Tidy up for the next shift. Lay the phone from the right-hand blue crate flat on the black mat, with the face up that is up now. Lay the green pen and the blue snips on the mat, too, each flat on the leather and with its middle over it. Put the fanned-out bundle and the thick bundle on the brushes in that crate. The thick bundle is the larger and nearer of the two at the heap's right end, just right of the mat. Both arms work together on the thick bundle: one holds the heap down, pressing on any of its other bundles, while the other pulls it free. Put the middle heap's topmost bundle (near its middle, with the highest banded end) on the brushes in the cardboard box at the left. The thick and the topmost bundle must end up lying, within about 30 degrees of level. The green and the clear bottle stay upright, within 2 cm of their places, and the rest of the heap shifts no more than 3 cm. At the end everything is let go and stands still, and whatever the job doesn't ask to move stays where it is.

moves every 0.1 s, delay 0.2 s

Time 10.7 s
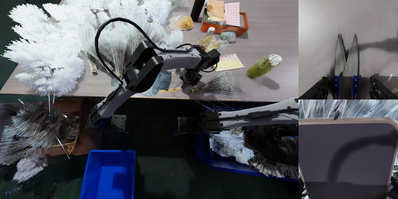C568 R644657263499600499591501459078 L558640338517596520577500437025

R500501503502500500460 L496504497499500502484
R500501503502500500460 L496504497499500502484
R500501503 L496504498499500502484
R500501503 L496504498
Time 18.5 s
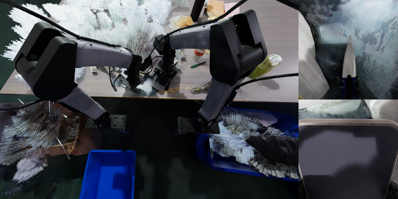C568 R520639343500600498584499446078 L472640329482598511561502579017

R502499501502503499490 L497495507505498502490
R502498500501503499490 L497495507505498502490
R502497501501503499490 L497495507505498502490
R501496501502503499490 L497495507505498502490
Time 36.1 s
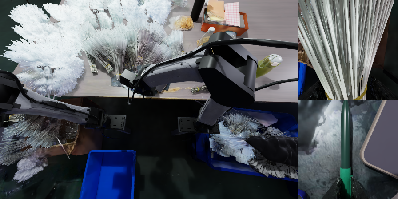C568 R495639323508591541598500481012 L332627275474596512481483597048

R497494502 L458520491501498509490
R499496501 L459521491501498509490
L459522492501498509490
L460522493502499509490
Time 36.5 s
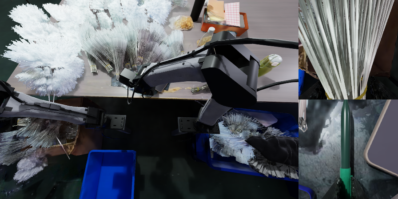C568 R494637324505591542598503481012 L327640273476597511479483596048

L460523493502499508490
L461524493502499508490
L462525494502499508490
L464526495502499508490
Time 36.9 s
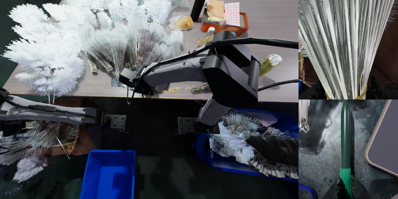C568 R494637324505591542598503481012 L323653271478597512477483596048

L466527496503499508490
L467528496502499509490
L468529496502500509490
L469529497502500509490
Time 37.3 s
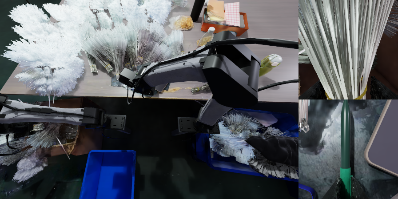C568 R494637324505591542598503481012 L321667270480597512476483595048

L470528497501500510490
L471524498501500510490
L472520498501500510490
L472516498501500509490
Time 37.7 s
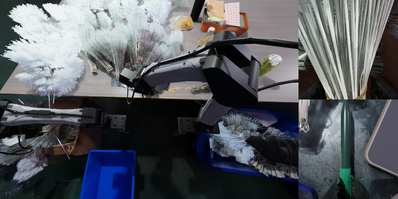C568 R494637324505591542598503481012 L320681269480597513475482595048

L472513498501500509490
L473510498501500509490
L474507498501500509490
L476504498501500508490
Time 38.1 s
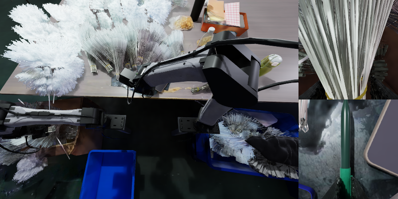C568 R494637324506591542598503481012 L319688269479597513475482595048

L477504498501500508490
L477504498501500508490
L477503498500500507490
L477504498500500507490
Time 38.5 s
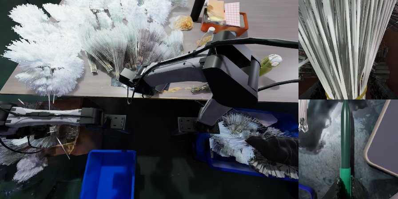C568 R494637324506591542598503481012 L319691269478597513475481595048

L477504498500500507490
L477502498500500507490
L478502498500501507490
L478502499500501507490
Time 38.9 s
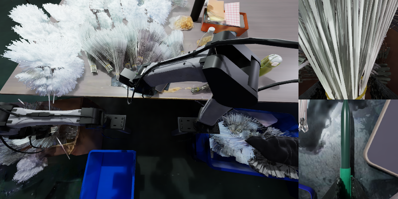C568 R494637324506591542598503481012 L319693269478597513475481595047

L478500499500501507490
L478499499500501507490
L478497499500501507490
L478497499500501507490
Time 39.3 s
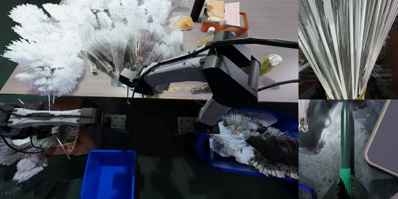C568 R494637324506591542598503481012 L318695269478597513475481595047

L478497499500501507490
L478497499500501507490
L480495499500501507490
L482493500500501506490
L492495501501501503490
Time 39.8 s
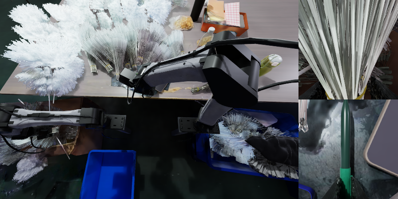C568 R494637324506591542598503481012 L315695269474596513476481595047

L501499502
L505501502
L506501501
L506502501
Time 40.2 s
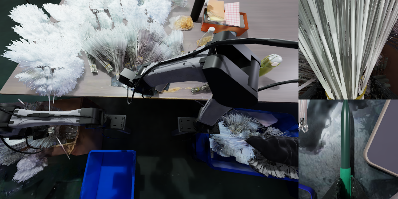C568 R494637324506591542598503481012 L312694269470595513478480595047

L506502500
L506502500
L506502500
L506502500
L505502500
L505501500
L503501500
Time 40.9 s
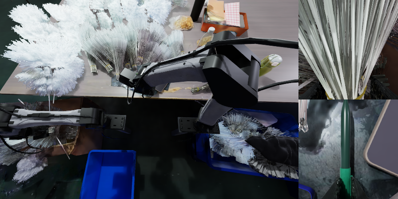C568 R494637324506591542598503481012 L312694269471595514478479595047

L502500500
hold
hold
hold
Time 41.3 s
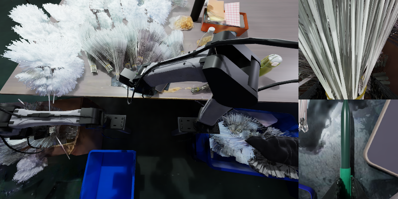C568 R494637324506591542598503481012 L313694269472595514478479595047

hold
R500501500500501500529 L499499499500499500528
R500501500500500500529 L499499499500499501528
R500501500500500500522 L499499499500499500525
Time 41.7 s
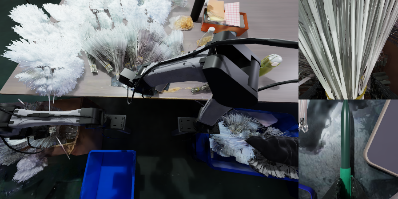C568 R494637324506591542598503481018 L313694269472595514477479595049

hold
hold
hold
R500490500
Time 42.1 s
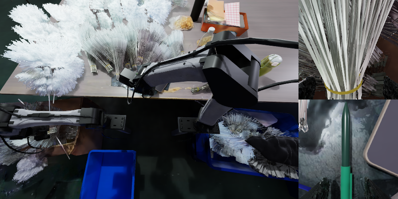C568 R494637324506591542598502481040 L313694269472595514477479595074

R500480500
R500465501 L502492499
R498451502 L504484498
R499450501 L506479497
R511452507500500499500 L511460496
R522455512499499496500 L513442495
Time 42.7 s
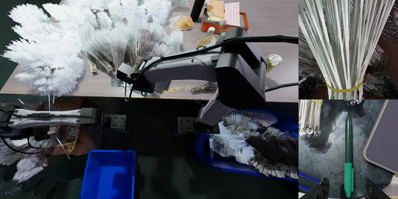C568 R492626324504590543598505481040 L315694269473595514477479595074

R528466517499497494500 L515436497500504502500
R528475518499495493500 L514439500499507502500
R525484516499493493500 L517448503499510501500
R515490510499493494500 L518470505500509498500
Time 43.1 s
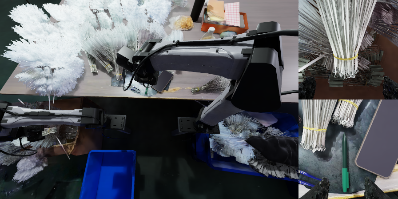C568 R499616329507590543598502480040 L317676267469594513478479595074

R514491512500493496500 L522473507500511497500
R515491515500493497500 L524470508500512498500
R519491519501494497500 L527460509500513499500
R514493514500495498500 L518465507500511500500
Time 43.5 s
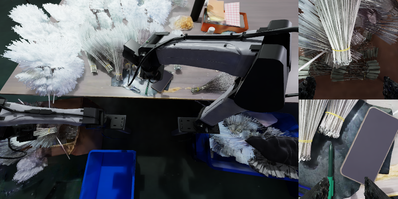C568 R505614333511590541599496484040 L321667268470594515486480597074

R512496513500493498500 L515463507500511501500
R514498514500493497500 L519465508500512499500
R518499518500493497500 L526461510500514498500
R513499513500494498500 L522469508500511498500
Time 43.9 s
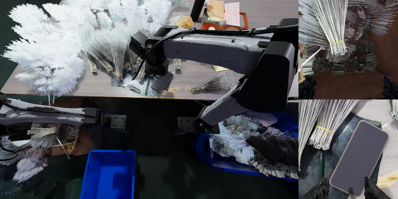C568 R510613338513590541599492487040 L323655269469593518495480598074

R511500513500494499500 L522467509500511499500
R511499516501493499500 L525467509501512498500
R515499519501493499500 L529462511501514498500
R511499515501495500500 L523470509501511498500
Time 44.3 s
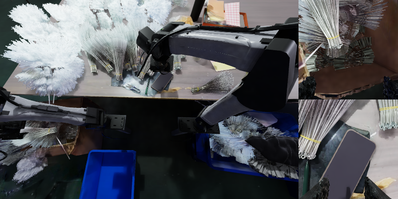C568 R517613342516590541599487490040 L327644270469593520504481598074

R509499515501494500500 L523468510500512499500
R510499517501493500500 L526468510500513498500
R513499520501493500500 L528461512500514498500
R510500516501494501500 L522467510501511499500
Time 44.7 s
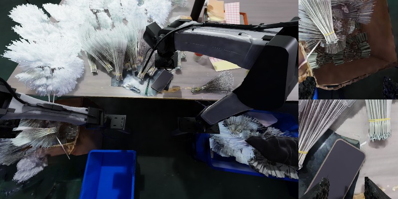C568 R522613347518590541598484492040 L332635272470593522514481597074

R508500515501493500500 L522465512501512500500
R508501516501492500500 L523464514501513500500
R512500520501492499500 L526457517500515501500
R509501517501494500500 L520464515500513502500
